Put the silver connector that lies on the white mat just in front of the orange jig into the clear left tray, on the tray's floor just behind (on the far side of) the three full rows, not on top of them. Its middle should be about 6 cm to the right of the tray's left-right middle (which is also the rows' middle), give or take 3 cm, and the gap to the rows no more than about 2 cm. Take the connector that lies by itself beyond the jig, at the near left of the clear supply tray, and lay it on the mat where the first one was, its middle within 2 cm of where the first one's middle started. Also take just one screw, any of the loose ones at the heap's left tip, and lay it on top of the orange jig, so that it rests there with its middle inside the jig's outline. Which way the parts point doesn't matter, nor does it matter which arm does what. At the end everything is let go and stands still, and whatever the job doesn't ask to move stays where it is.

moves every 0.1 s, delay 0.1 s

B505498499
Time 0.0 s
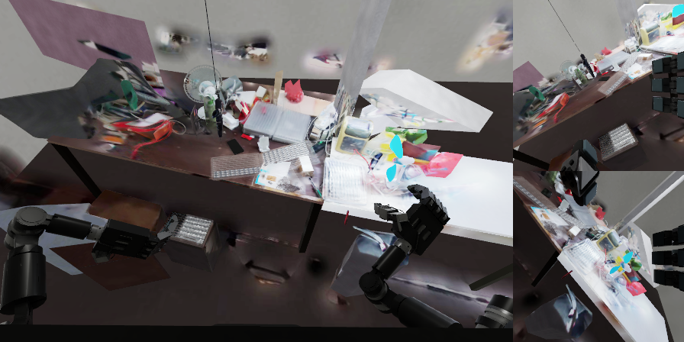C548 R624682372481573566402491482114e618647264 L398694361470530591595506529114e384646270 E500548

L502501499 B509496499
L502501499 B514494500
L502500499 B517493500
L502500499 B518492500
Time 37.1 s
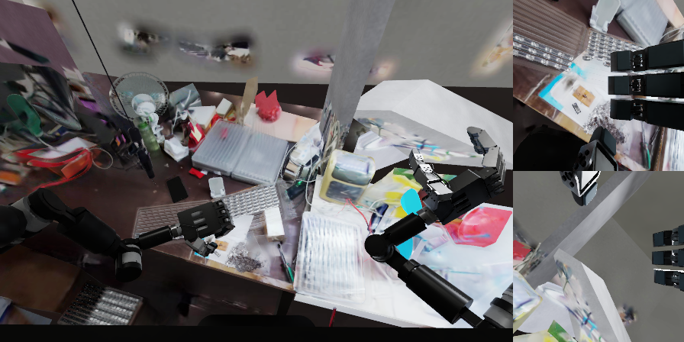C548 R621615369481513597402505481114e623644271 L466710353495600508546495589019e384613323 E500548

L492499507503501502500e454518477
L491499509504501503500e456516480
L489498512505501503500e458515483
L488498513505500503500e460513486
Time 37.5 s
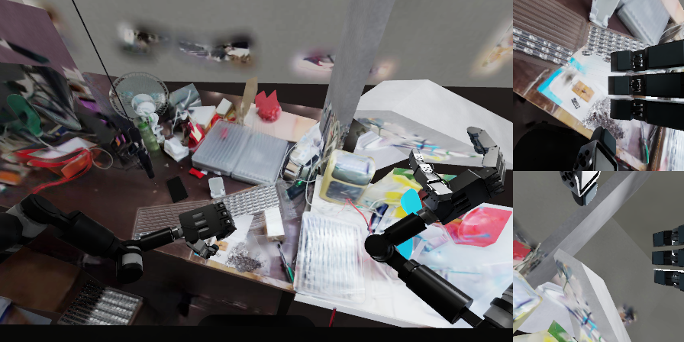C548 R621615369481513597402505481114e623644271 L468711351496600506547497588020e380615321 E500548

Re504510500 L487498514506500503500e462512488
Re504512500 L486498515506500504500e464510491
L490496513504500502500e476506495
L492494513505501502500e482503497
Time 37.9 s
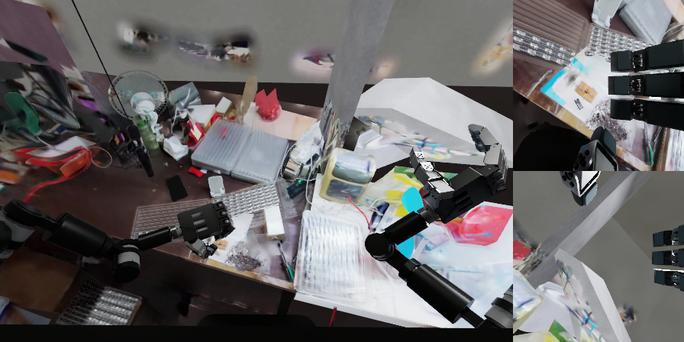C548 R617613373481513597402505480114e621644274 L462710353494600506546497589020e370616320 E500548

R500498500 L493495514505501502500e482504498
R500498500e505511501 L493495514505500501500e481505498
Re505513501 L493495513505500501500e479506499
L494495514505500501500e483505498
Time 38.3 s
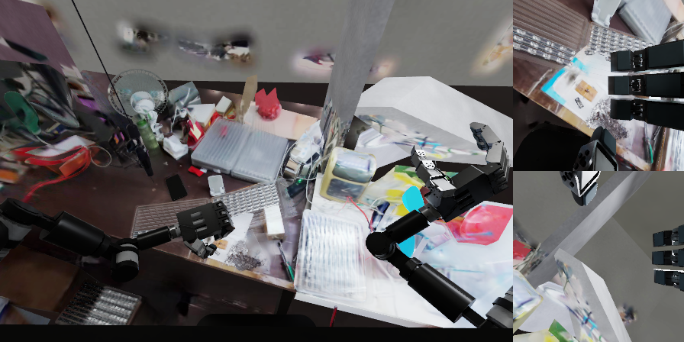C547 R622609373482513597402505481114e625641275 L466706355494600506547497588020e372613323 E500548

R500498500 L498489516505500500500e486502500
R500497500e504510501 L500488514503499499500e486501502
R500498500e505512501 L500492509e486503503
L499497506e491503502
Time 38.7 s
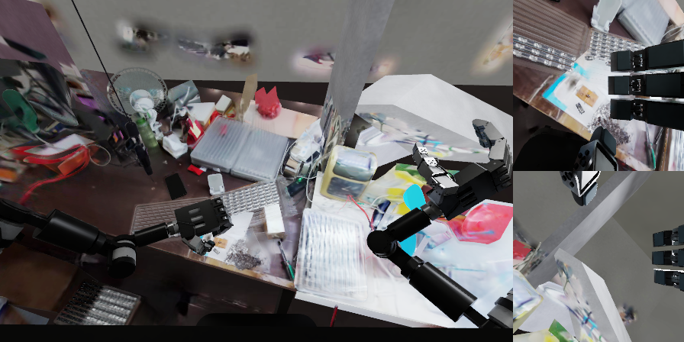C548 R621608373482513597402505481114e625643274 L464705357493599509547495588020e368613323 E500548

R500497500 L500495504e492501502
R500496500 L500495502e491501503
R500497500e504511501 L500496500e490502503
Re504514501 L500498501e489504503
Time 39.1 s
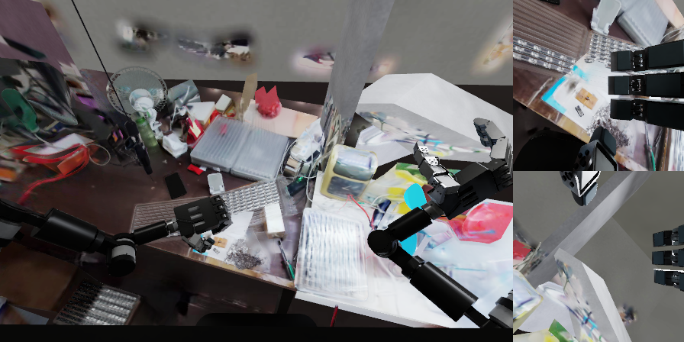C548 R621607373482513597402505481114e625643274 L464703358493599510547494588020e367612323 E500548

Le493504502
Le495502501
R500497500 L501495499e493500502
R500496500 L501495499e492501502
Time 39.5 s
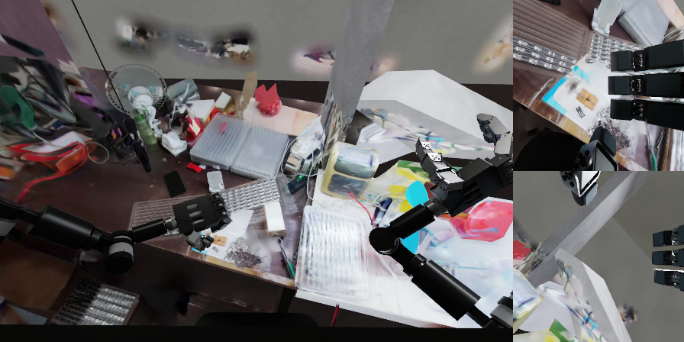C548 R616605369482513597402505481114e621643271 L459701355493599510547494588020e360611321 E500548

R500497500e504511502 L500497500e491503503
Re504513502 Le490504503
Le494505502
R500498500 L501498499e493502502
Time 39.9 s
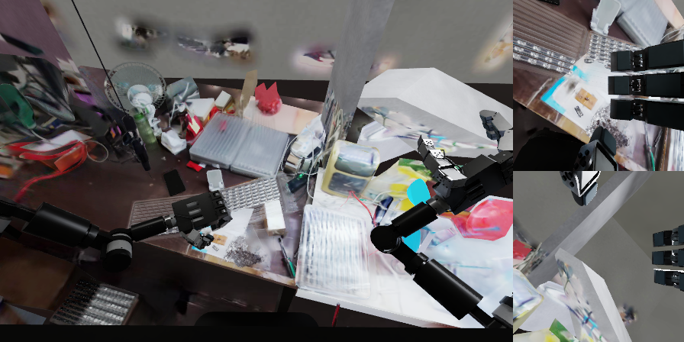C548 R622603369481513597402505480114e629644271 L466698354493599510547494588020e365610319 E500548

R500497500e503511502 L500497499e491503502
R500497500e503514503 L500497500e490504503
Le493504502
Le495502501
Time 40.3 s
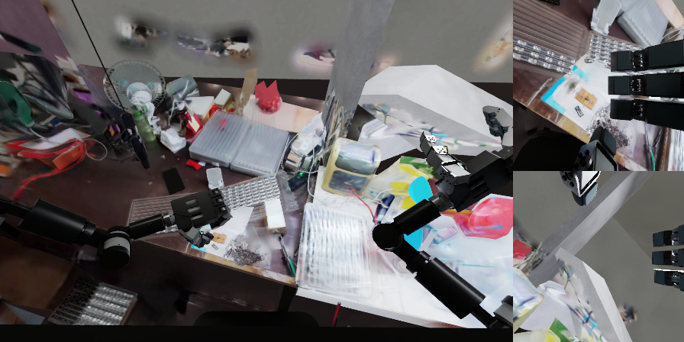C548 R620600373480513597402505479114e628643275 L464695356493599510546494589020e362607321 E500548

R500496500 L501496499e494501502
R500496500 L500496500e492501502
R500497500e503512503 L500497500e491503502
Re503515503 Le490505502
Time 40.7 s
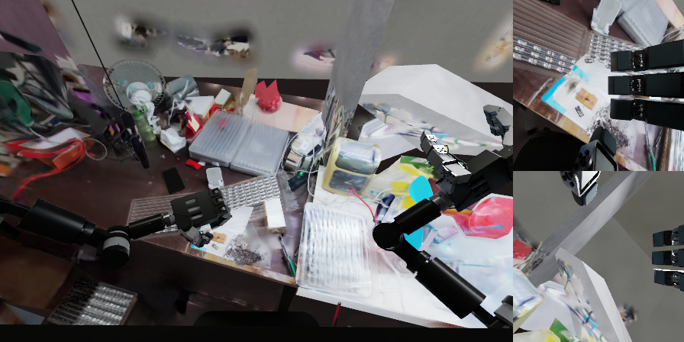C548 R620598373480513597402505480114e628643275 L464693356493599510546494589019e361608321 E500548

Le493506502
Le495503501
R500496500 L500496499e493501501
R500496500e502511504 L500495499e492502502
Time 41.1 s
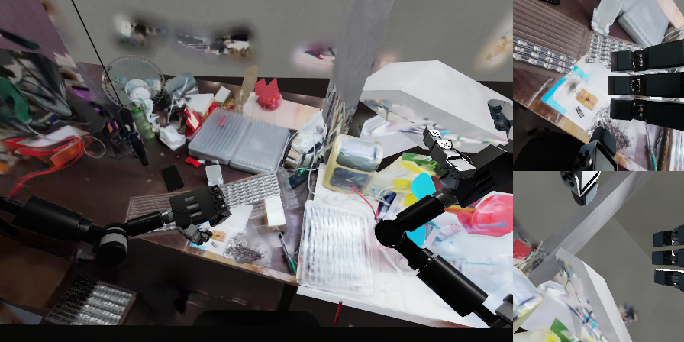C548 R620594368481513597402505480114e628642271 L463690353493599510547494588019e359604319 E500548

R500497500e502514504 L500496500e491504502
Le493505501
R500498500 Le495503501
R500496500 L501496499e493502501
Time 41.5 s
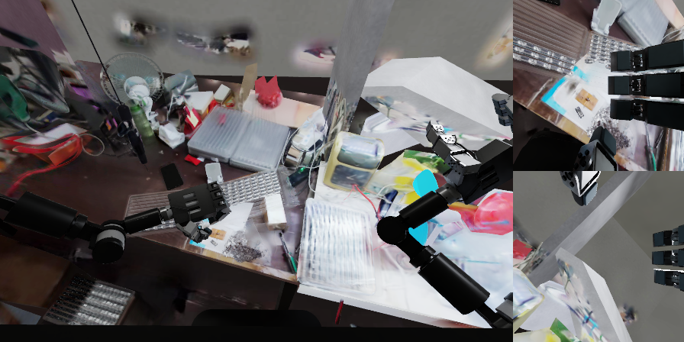C548 R620589367480513597402505480114e629640271 L463684352493599510546494589019e357600318 E500548

R500496500e502512504 L501496499e492503501
R500497500e502516505 L500497500e491505502
Le493506501
R500498500 Le494503500
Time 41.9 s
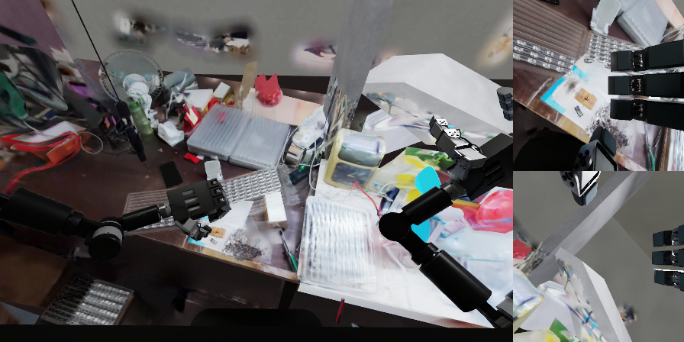C548 R619583366481513597402505481114e628637271 L463678352493599510547494588019e355595319 E500548

R500495500 L500495499e493502501
R500495500e501513506 L500495499e492503501
R500498500 Le493504501
R500496500 L500496500
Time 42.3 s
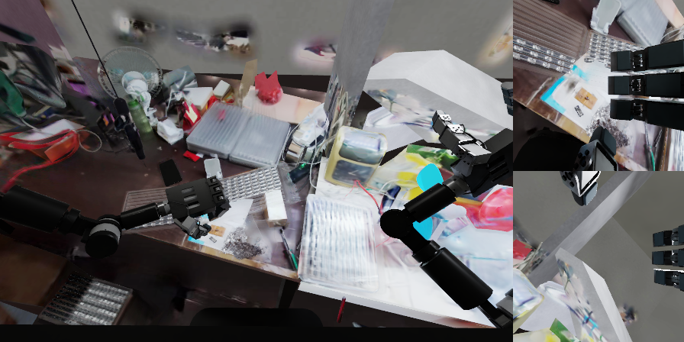C548 R622583370481513597402505480114e631641275 L466679354494599510546494588019e356598321 E500548

R500496500e500508504 L500496500
R500497500e500508504 L500497500
hold
R500497500 L500497500
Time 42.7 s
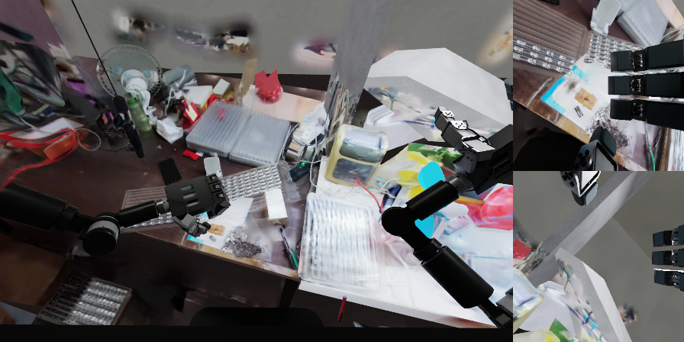C548 R622580366481513597402505480114e631639272 L465675351493599510547494588019e355595318 E500548

R500497500 L501496500
R500498500 L500498500
hold
hold
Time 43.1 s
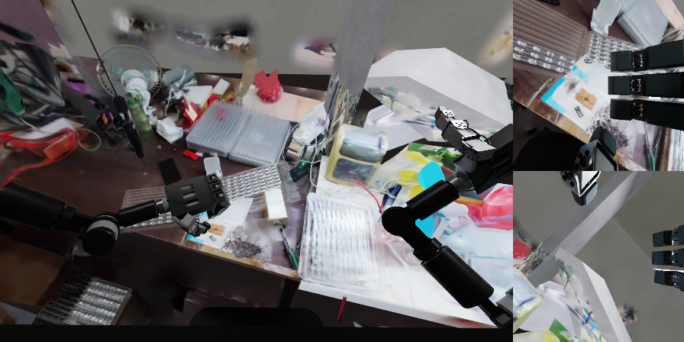C548 R621579366481513597402505480114e631639272 L465675351493599510546494588019e355595318 E500548

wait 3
Le498502500
Le496504500
Le495505500
Re499517506 Le493508501
Le494508500
Le494506500
R500496500 L500496499e493504500
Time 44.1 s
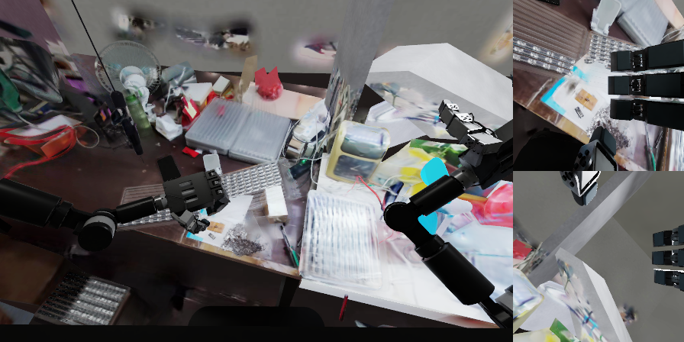C547 R622574372480513597402505479114e631638279 L465669355493599510546494589019e354591321 E500548

R500495500e498519510 L500494499e490506500
R500498499e498520509 L500497500e491508500
R500497499
R500495500 L500495499
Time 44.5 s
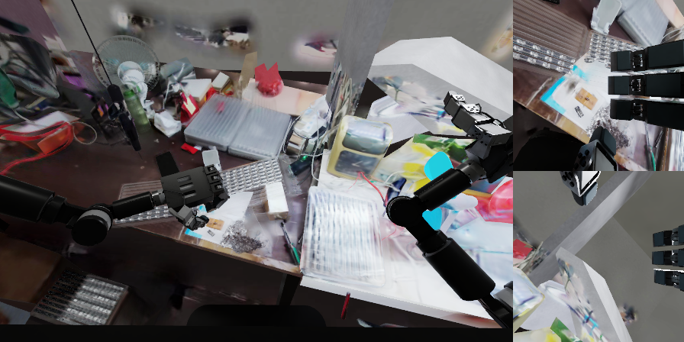C548 R623571369481513597402505480114e632639278 L467667353493599510546494588019e353590320 E500548

R500493500 L501492499
R500493499 L500493500
R500495499 L500495500
R500497500 L500497499
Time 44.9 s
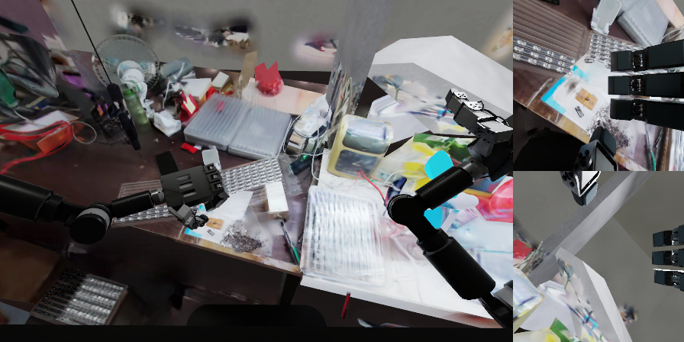C548 R623570369481513597402505480114e632639278 L467665353493599510547494588019e353589320 E500548

hold
hold
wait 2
L500507500501501500500
L500513501501502500500
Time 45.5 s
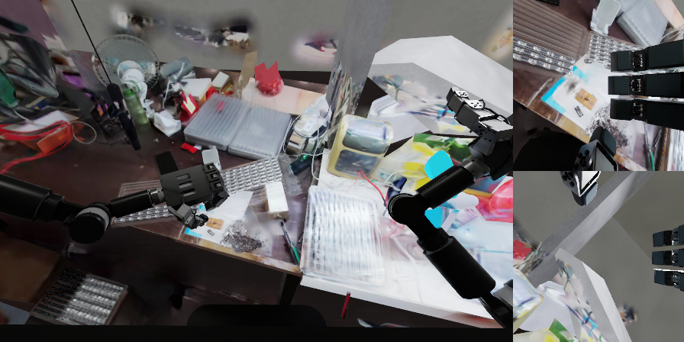C548 R623569369481513597402505480114e632639278 L467664353493599510547494588019e353589321 E500548

L501514501500503501500
L500514500e513497509
L500514500500502500500e515495511
L501514500500503500500
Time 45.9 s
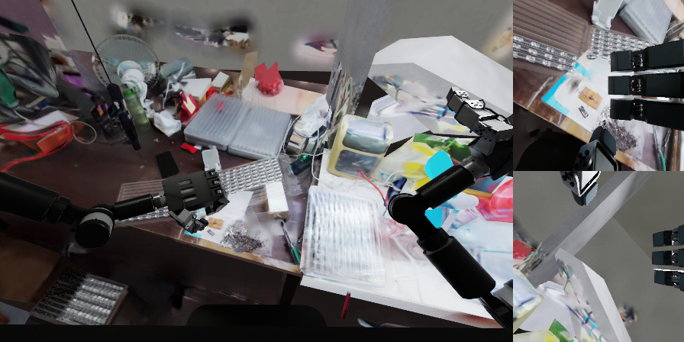C548 R623569369481513597402505480114e632639278 L466671353492599510550495587019e356590322 E500548

L501508503
L500509500501502500500
L500512500e514499508
L501514501500502500500e518498510
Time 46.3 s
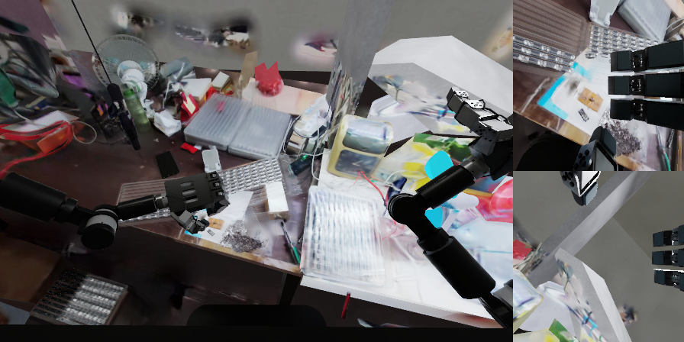C548 R623569369481513597402505480114e632639278 L466675354493599511552494585019e359591324 E500548

L501514501
L501512501501502500500
L500512500500503500500
L500511500e512502504
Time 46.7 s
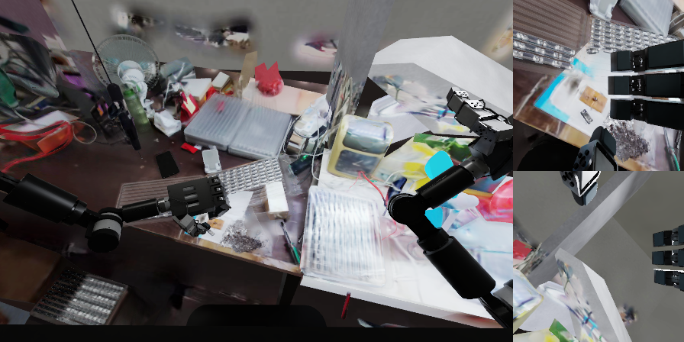C548 R623569369481513597402505480114e632639278 L466681354493599511555494583019e365591326 E500548

L501506500e511500505
L501505500500501500500
L500507500
L500508500501501500500
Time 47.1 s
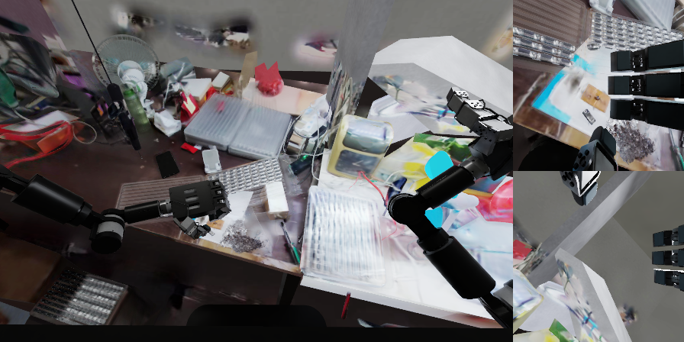C548 R623569369481513597402505480114e632639278 L466684355493599511556494583019e368592327 E500548

L501507500500502500500
L501506500
L500506500
L500506500
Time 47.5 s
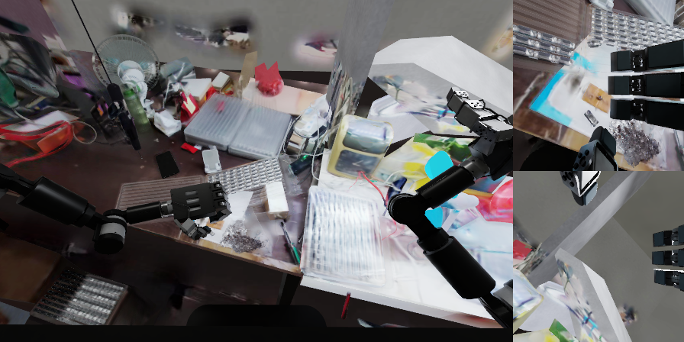C548 R623569369481513597402505480114e632639278 L466687355493599512557494582020e370594327 E500548

L500505500500501500500
L501504499
L501504500
L500504500
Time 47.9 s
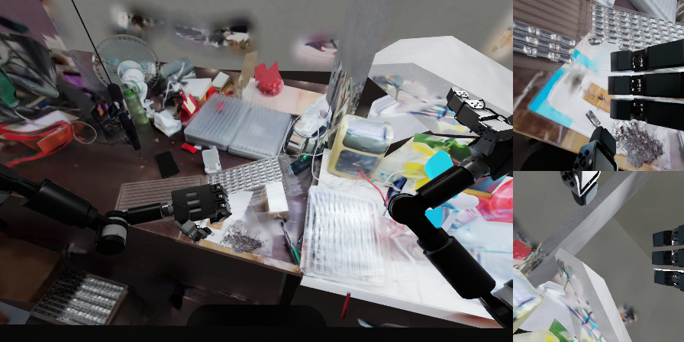C548 R623569369481513597402505480114e632639278 L466689355493599512558494581020e371596327 E500548

L500503500500501500500
L500503500
L500503500
L501503499
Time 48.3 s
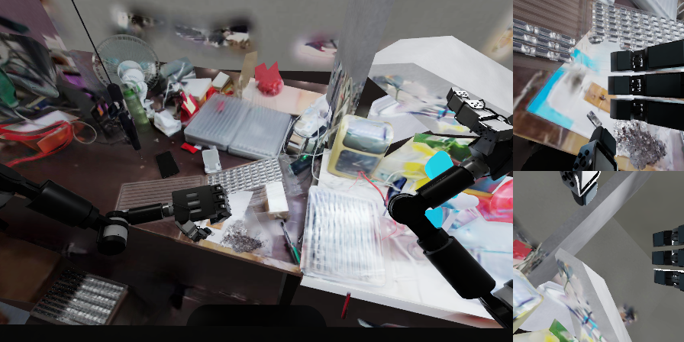C548 R623569369481513597402505480114e632639278 L466690355493599512559494581020e372596327 E500548

L501503499
L500502500
L500502500500501499500
L500503500
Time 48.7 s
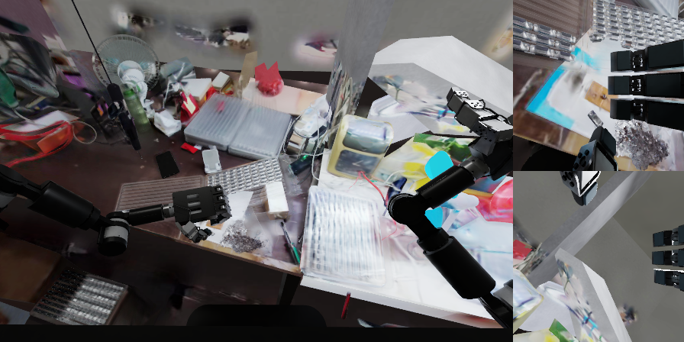C548 R623569369481513597402505480114e632639278 L466691355494599512559494581020e372597327 E500548

L500503500
L500502500
L501502500
L501502499
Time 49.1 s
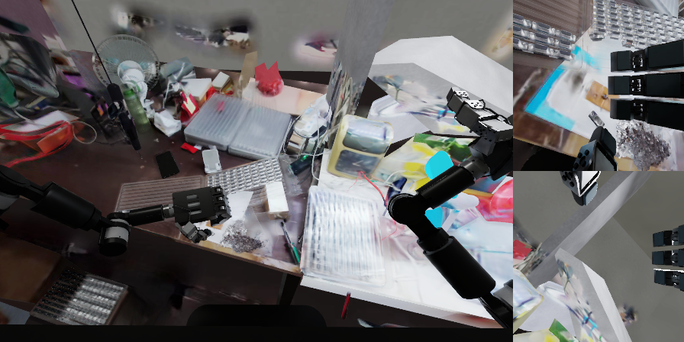C548 R623569369481513597402505480114e632639278 L466692355494599512559494580020e373598327 E500548

L500502499
Le504498502
Le504498502
hold
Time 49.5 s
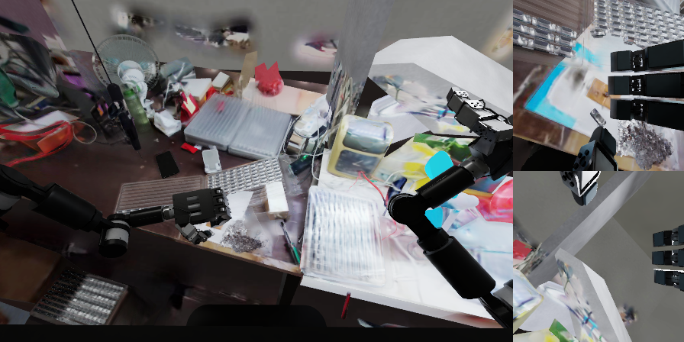C548 R623569369481513597402505480114e632639278 L466693354494599511559494580019e374598327 E500548

hold
hold
hold
hold
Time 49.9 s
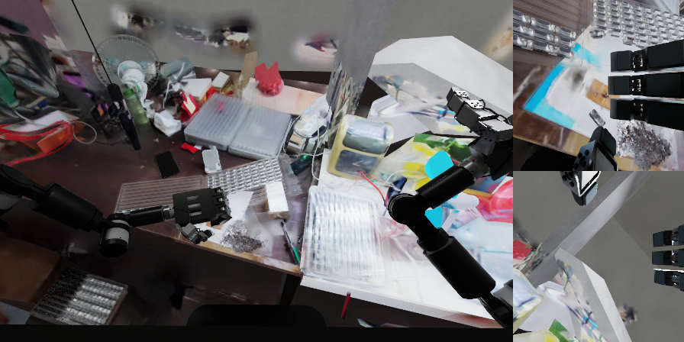C548 R623569369481513597402505480114e632639278 L466693354494599511559494580020e374598327 E500548

hold
hold
L501502500
L501505501500501501500
L501506501
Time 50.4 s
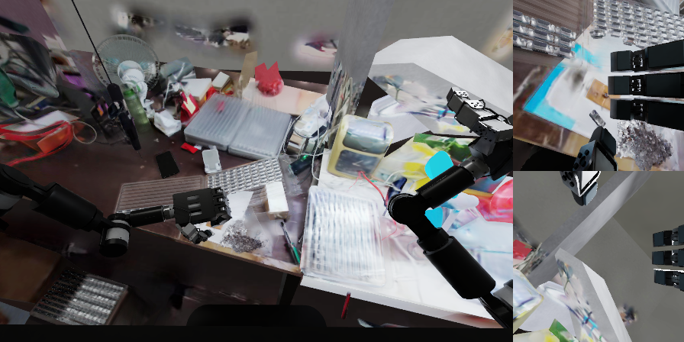C548 R623569369481513597402505480114e632639278 L467693355494599512560494580020e375599327 E500548

L502505501
L501505500
L501505500
L501504500
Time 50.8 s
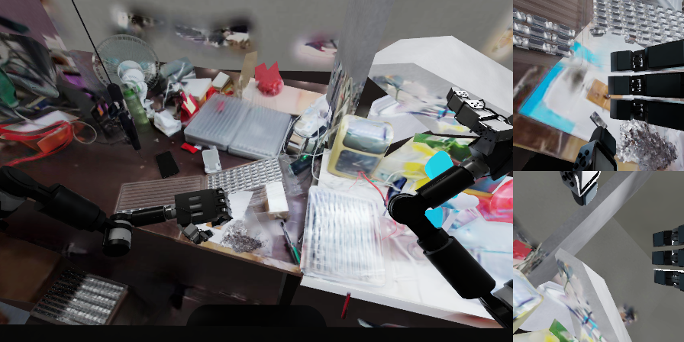C548 R623569369481513597402505480114e632639278 L467695355494599512560494580020e376600327 E500548

L501503500
L501503500
L501502500
L500502500
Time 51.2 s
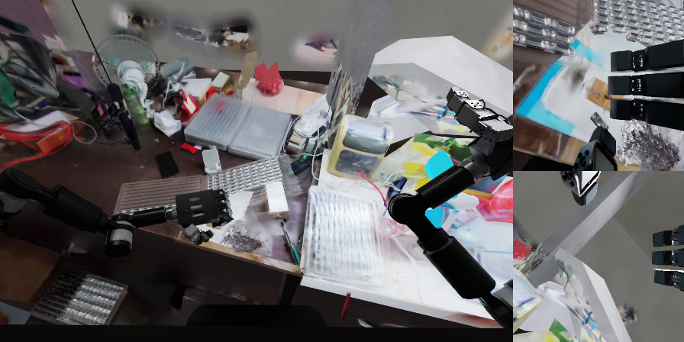C548 R623569369481513597402505480114e632639278 L467696356494599512560494580020e377601326 E500548

L500502500
L500503500
L501503500
L501503500
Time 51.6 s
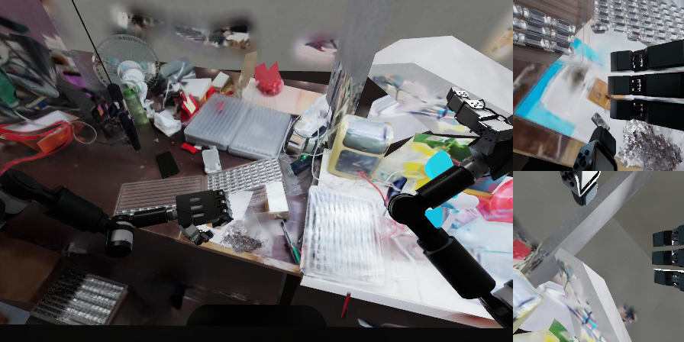C548 R623569369481513597402505480114e632639278 L467698356494599512560494580020e378602326 E500548

L500502500
L500502499
L500503500
L500503500
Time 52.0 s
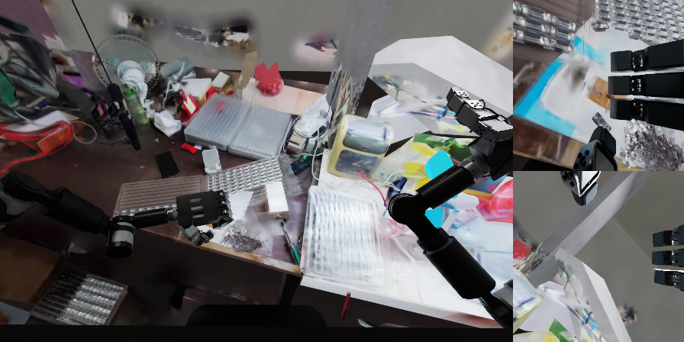C548 R623569369481513597402505480114e632639278 L467698356494599512560494580020e379602326 E500548

L501503500
L501502500
hold
hold
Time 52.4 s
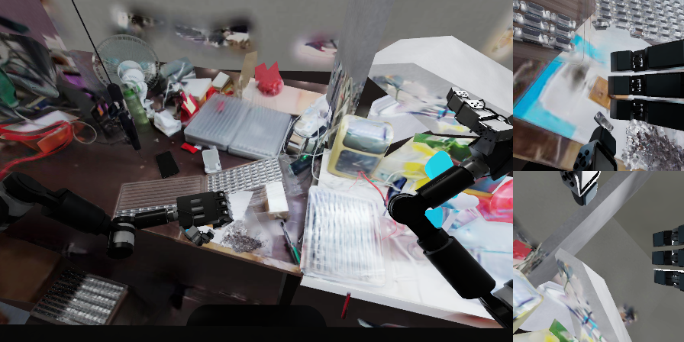C548 R623569369481513597402505480114e632639278 L467699356494599512560494580020e379603326 E500548

hold
hold
L500501500
L500502500
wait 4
L500501500
L500502500
hold
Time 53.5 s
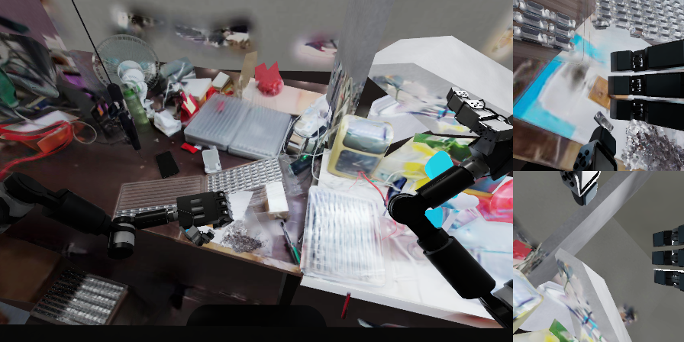C548 R623569369481513597402505480114e632639278 L467699356494599512560494580019e379604326 E500548

hold
hold
hold
L500502500500500500490
L500503500500500500490
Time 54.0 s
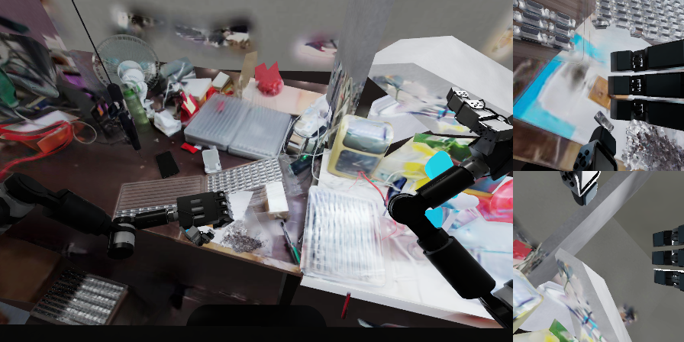C548 R623569369481513597402505480114e632639278 L467700356494599511560494580007e380604325 E500548

hold
hold
hold
hold
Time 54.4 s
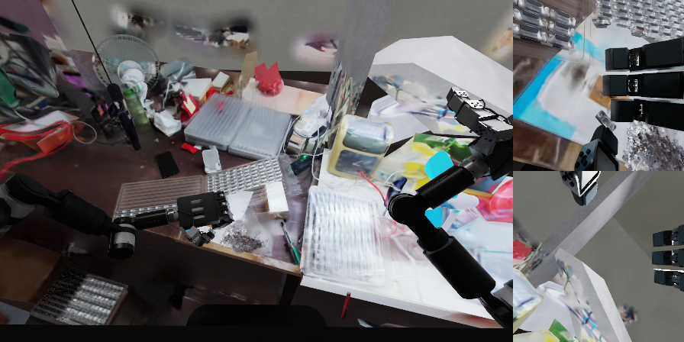C548 R623569369481513597402505480114e632639278 L467700356494599512560494580007e380604325 E500548

L500499501
L500496503
L500490502
L500486500
L500480501
L499476501
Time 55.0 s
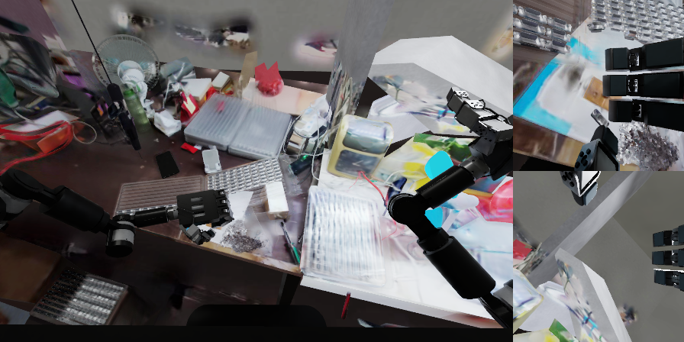C548 R623569369481513597402505480114e632639278 L468695355494599511560494579007e378601327 E500548

L499486502
L499497502
hold
hold
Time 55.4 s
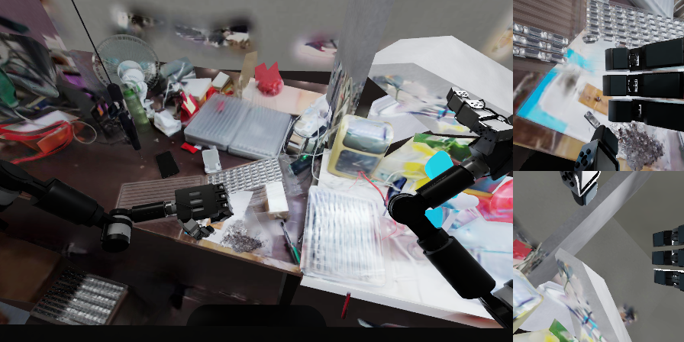C548 R623569369481513597402505480114e632639278 L468690356495599512560494579007e375596328 E500548

hold
L501503502500500500513
L501505504500500500513
L500505504
L502504503
L501504504
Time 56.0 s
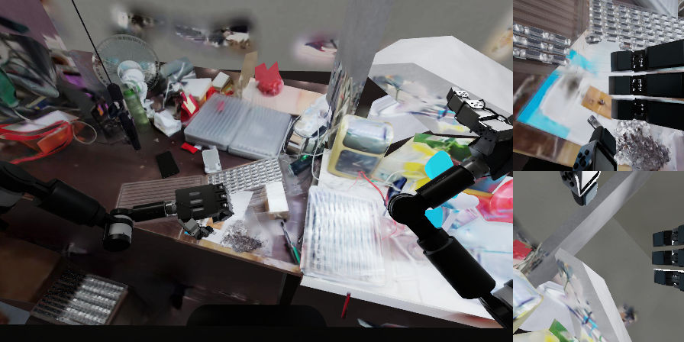C548 R623569369481513597402505480114e632639278 L468692358493599512560495580019e376597328 E500548

L501504503
L501503502
L501503502500499499500
L501502502
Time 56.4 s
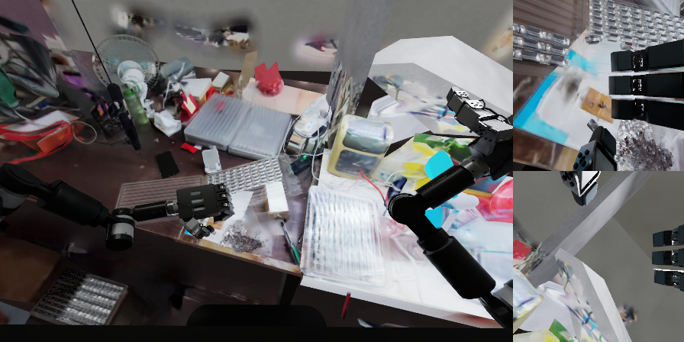C548 R623569369481513597402505480114e632639278 L468693359494599512560494580020e378599328 E500548

L500503501
L500503501
L501503500
L501502500
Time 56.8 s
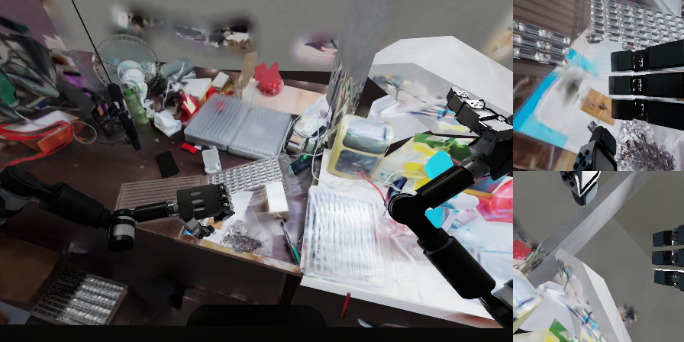C548 R623569369481513597402505480114e632639278 L468695360494599512559494580020e378600327 E500548

L500503501
L500503501
L500502500
L501502500
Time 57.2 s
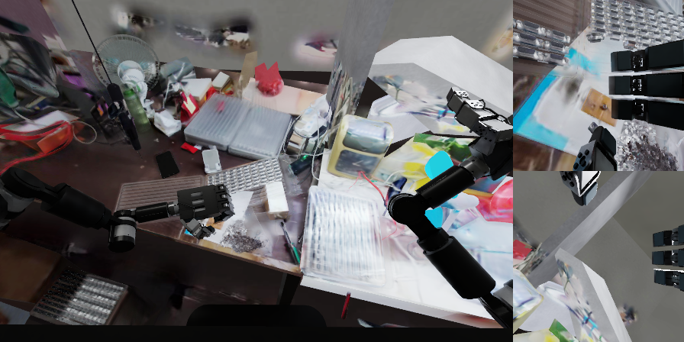C548 R623569369481513597402505480114e632639278 L468696360494599512559494580020e379601327 E500548

L501503500
L500503501
L500502501
L501502500
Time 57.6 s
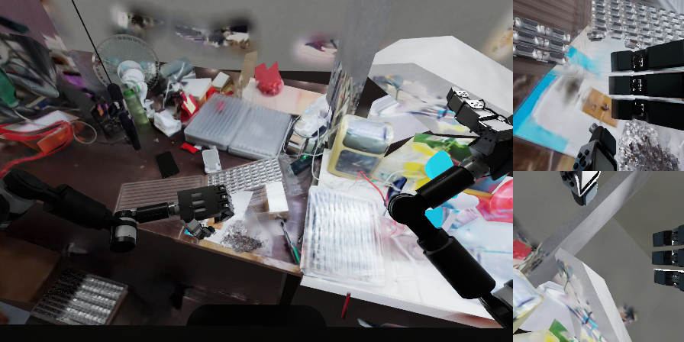C548 R623569369481513597402505480114e632639278 L468696360494599512559494580020e380602327 E500548

L501502500
hold
hold
hold
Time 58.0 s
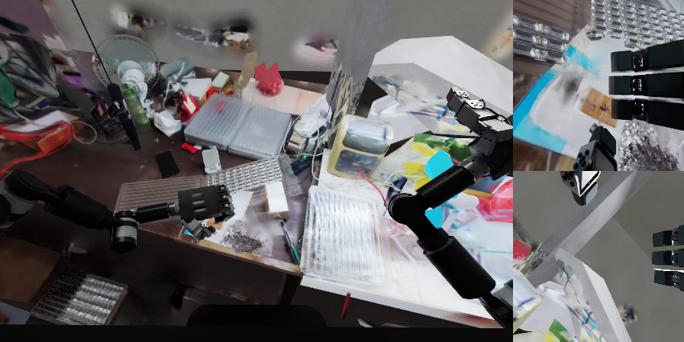C548 R623569369481513597402505480114e632639278 L468697360495599511559494580020e380602326 E500548

hold
L497501499
L493501499
L490501498
L489501497
L492501499
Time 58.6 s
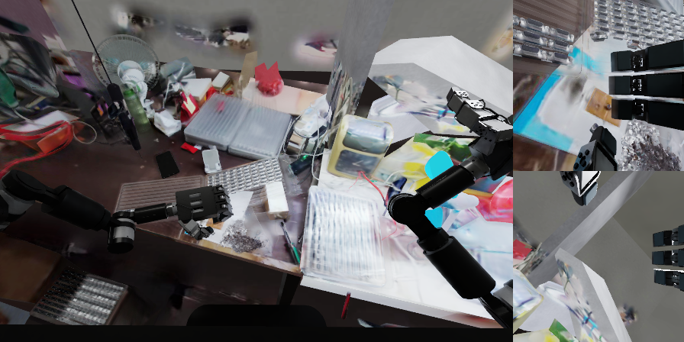C548 R623569369481513597402505480114e632639278 L466697360495599512559493580020e379602326 E500548

L493501499
L492501498
L494501499
L498496500
